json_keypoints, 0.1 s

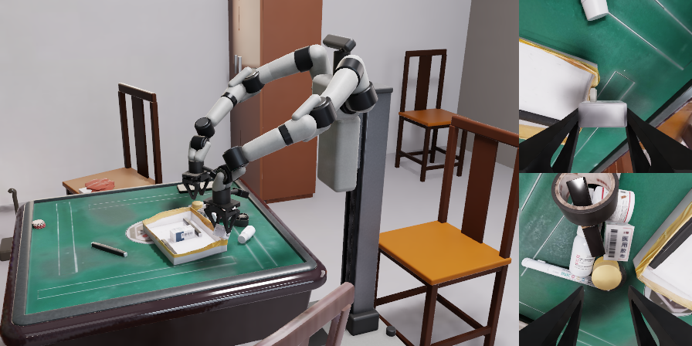R 501 -103 82, 1 3 -100, 72 70 3, 50. L 499 236 101, 0 1 -100, -52 85 1, 49. Camera 890 1712 840, -31 -89 -34, -94 33 0
{"right": {"points": [499.7, -107.0, 202.4, 476.1, -127.6, 81.3, 526.5, -78.8, 83.5]}, "left": {"points": [499.0, 234.6, 221.4, 481.2, 265.3, 101.7, 517.3, 206.4, 101.1]}}

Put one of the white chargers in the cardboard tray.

{"right": {"points": [500.4, -110.3, 203.1, 476.8, -131.4, 81.9, 528.1, -81.4, 84.4]}, "left": {"points": [516.5, 226.5, 222.4, 497.7, 249.0, 102.4, 535.7, 204.5, 102.4]}}
